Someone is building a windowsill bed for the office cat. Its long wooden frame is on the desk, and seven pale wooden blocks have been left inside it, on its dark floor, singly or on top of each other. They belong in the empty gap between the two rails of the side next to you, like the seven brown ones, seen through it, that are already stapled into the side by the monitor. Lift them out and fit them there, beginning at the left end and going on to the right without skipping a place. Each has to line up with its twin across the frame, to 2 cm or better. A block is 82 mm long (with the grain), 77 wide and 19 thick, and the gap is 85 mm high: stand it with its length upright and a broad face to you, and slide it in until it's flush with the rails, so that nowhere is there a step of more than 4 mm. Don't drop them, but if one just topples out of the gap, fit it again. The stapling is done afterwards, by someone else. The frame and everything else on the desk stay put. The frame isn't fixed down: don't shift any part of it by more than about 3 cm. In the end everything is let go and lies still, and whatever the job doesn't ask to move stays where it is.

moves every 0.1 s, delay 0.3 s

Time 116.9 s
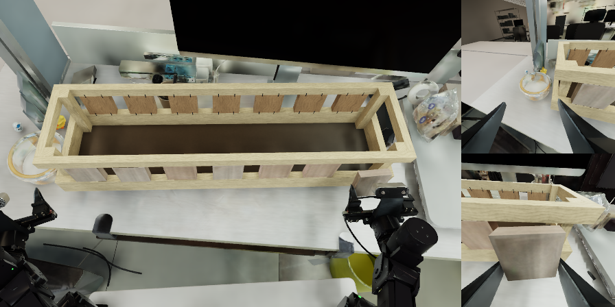C562 R592689328498532595600496504077 L384678315470526592595500531086

R503499506505502501490
R504500506505503501490
R504499506506503501490
R504498506505503500490
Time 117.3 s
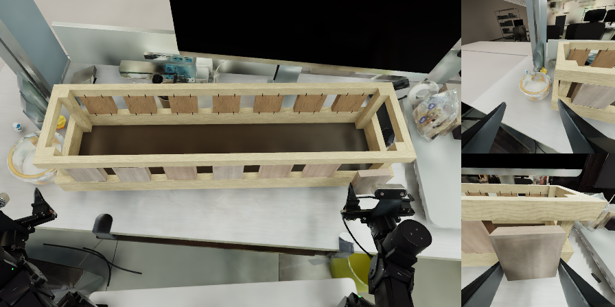C562 R592691329499528596600498502077 L384678315470526592595500531086

R503495505504502500490
R503493503504501499490
R502494502503501499490
R502495502
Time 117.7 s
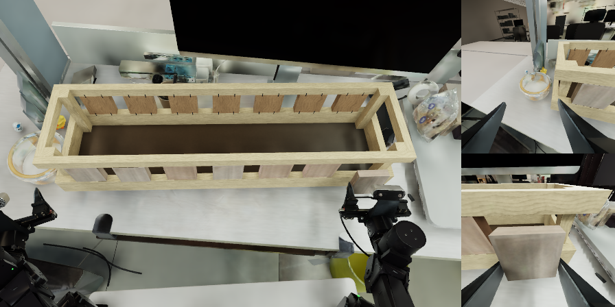C562 R592693331500525597600500500077 L384678315470526592595500531086

R502495502
R502496502
R501497502
R501498501
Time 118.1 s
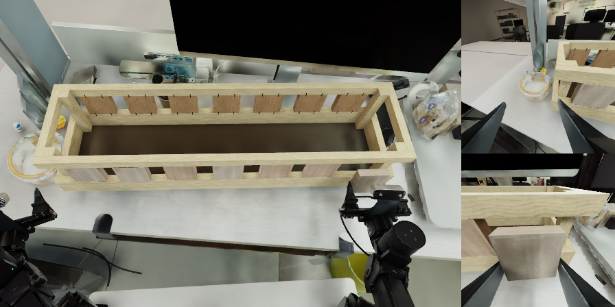C562 R593692331500524597600499500077 L384678315470526592595500531087

hold
hold
R499499504
R499500506
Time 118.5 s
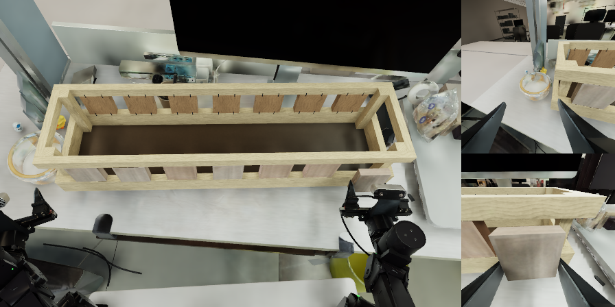C562 R593692331501523597600499499077 L384678315470526592595500531087

R500500506501499499490
R501499507
R500498508
R500499505
R500500504
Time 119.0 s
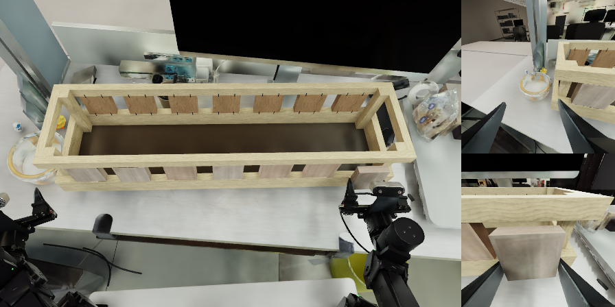C562 R593692333501523597600499500077 L384678315470526592595500531087

R501500505
R501496504
R501493502
R500496500
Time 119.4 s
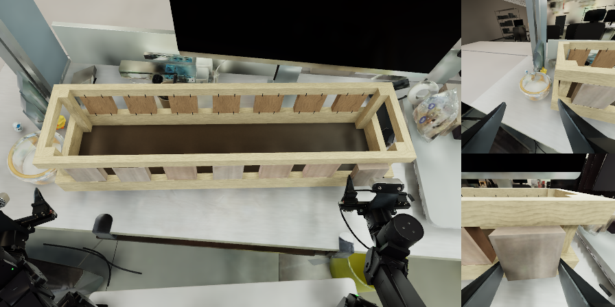C562 R593692335500522598600499500077 L384678315470526592595500531087

R500497504
R500497507
R501496506
R501497505505500500490
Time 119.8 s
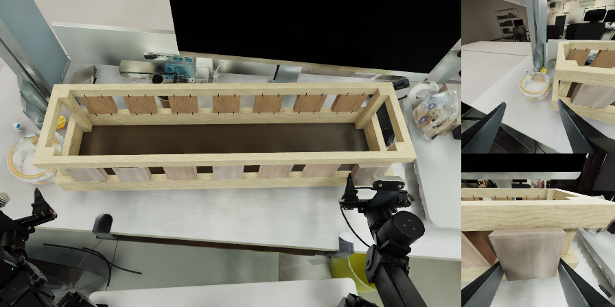C562 R593691336500523597600499500077 L384678315470526592595500531087

R500498507508500500490
R500497506508500500490
R500498505509500500490
R500500505510501500490
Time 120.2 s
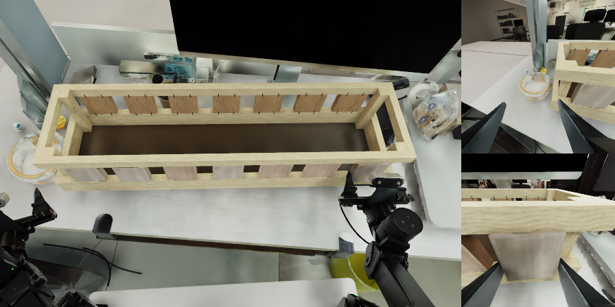C562 R593691339500519598600499500077 L384678315470526592595500531087

R499499503508501500490
R500499501504501500490
R501501499
R501502499
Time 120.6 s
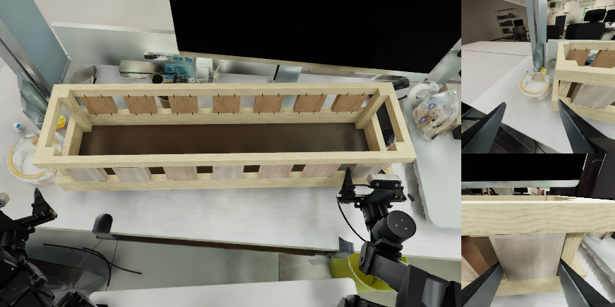C562 R593691341500510599600499500077 L384678315470526592595500531087

R500502499
R500502499
R501502499
R501502499
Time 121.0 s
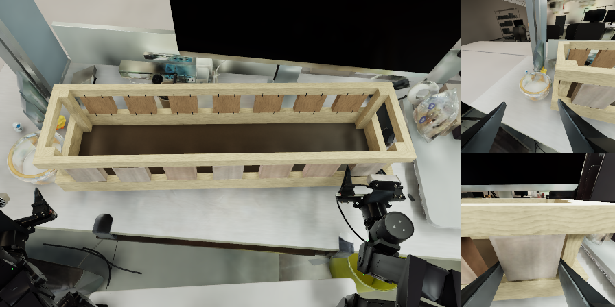C562 R593691341500508600600499500077 L384678315470526592595500531087

R500502499
R500502499
hold
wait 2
R500500500500499500514
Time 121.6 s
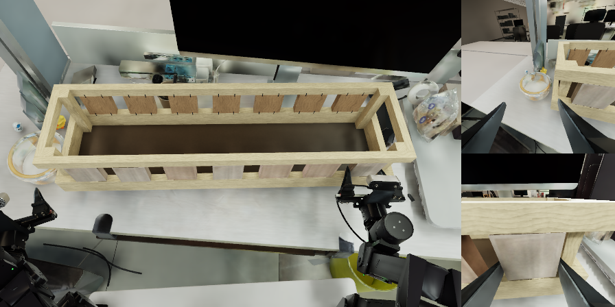C562 R593691341501508600600499499077 L384678315470526592595500531087

R500500500500499500511
R499500500500499500509
hold
hold
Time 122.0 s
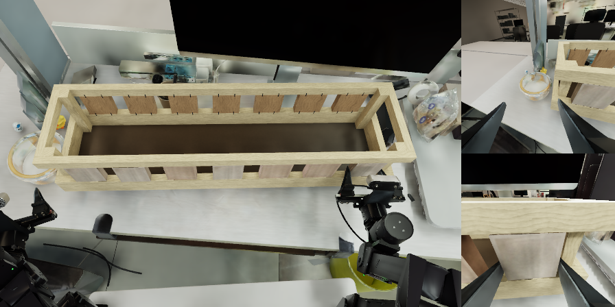C562 R593691341501508600600499499082 L384678315470526592595500531087

hold
hold
R500500495
R501498490
R501498487
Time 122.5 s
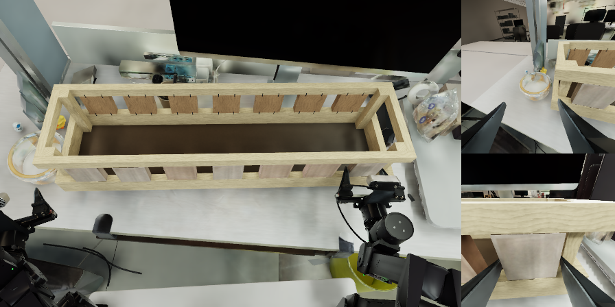C562 R593691341500508600600499500086 L384678315470526592595500531087

R500499487
R498498483498501500500
R497497478
R489499476497502502500
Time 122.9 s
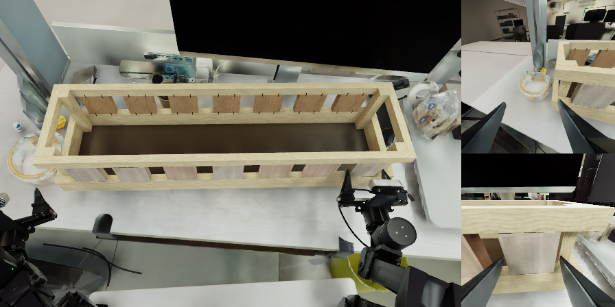C562 R593690338500507600600499500086 L384678315470526592595500531087

R480501476495502503500
R475503477495502503500
R478508479494502504500
R487511485494502504500
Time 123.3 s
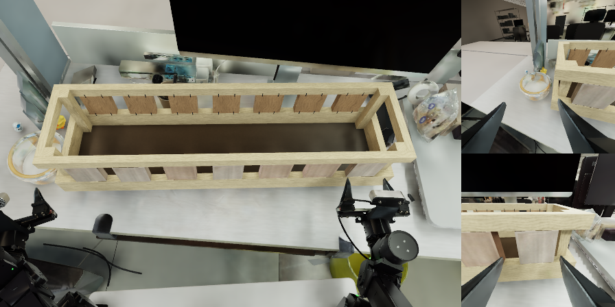C562 R589686330501506600600499499086 L384678315470526592595500531087

R490509488495502503500
R490507488497501502500
R490505489498501502500
R493506491497501502500
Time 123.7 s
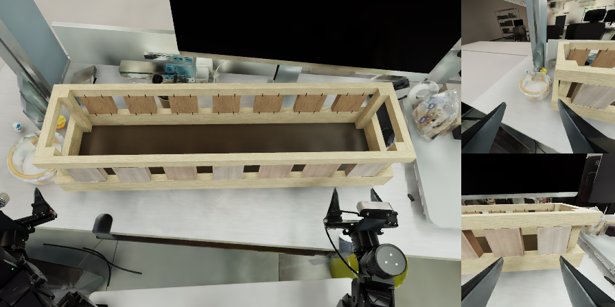C562 R580685323500508600600502500086 L384678315470526592595500531087

R496505493497502501500
R497505494
R497503494499501501500
R497501495
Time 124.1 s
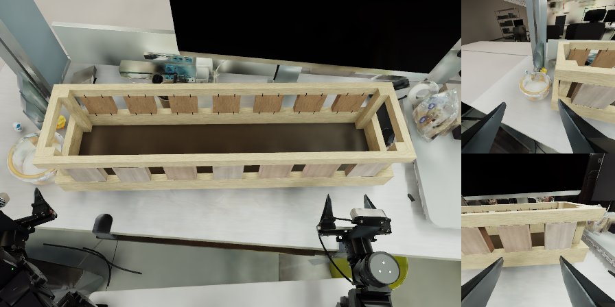C562 R576685319499508600600503501086 L384678315470526592595500531087

R497502495
R497503495
R500502497
R502502499
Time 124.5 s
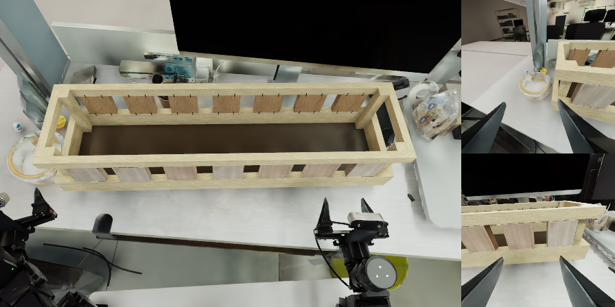C562 R574686317498508600600504502086 L384678315470526592595500531087

R502500500
R502500500
R502500500
hold
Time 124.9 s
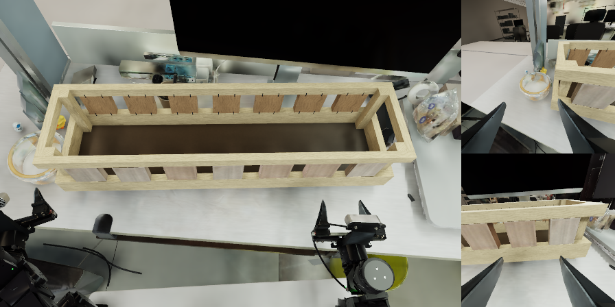C562 R573686316498509600600504501086 L384678315470526592595500531087

hold
hold
hold
hold
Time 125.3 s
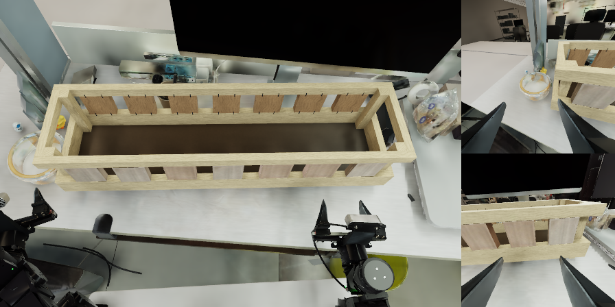C562 R573686316499510600600504501086 L384678315470526592595500531087

hold
hold
hold
hold
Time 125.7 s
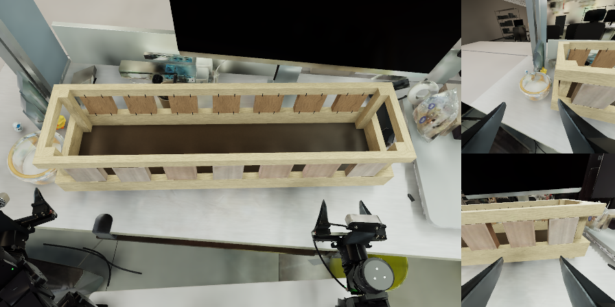C562 R573686316499510600600504500086 L384678315470526592595500531087

hold
hold
